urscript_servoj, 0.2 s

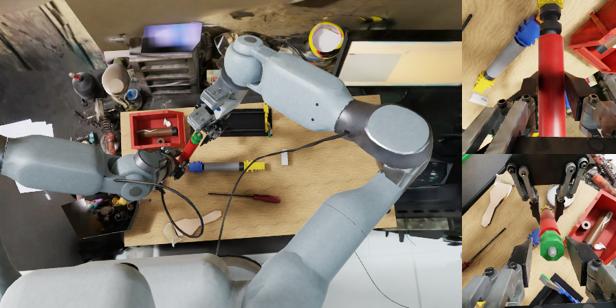R joints 27 45 -82 91 34 8 -68, 365 -88 367, -36 44 -82, 76 65 1, 38. L joints -24 -65 94 -119 64 -19 48, 331 -43 282, 26 -29 -92, 77 64 1, 26. Camera 145 -157 1460, 16 -1 -99, -7 -100 0
servoj([0.4762, 0.7869, -1.4312, 1.5967, 0.5883, 0.1425, -1.1793]) # right
rq_move(160) # right
servoj([-0.4125, -1.1424, 1.6448, -2.0694, 1.1197, -0.3283, 0.8331]) # left
rq_move(190) # left

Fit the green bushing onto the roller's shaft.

servoj([0.5183, 0.7623, -1.4157, 1.5802, 0.6168, 0.1580, -1.2399]) # right
rq_move(159) # right
rq_move(255) # left
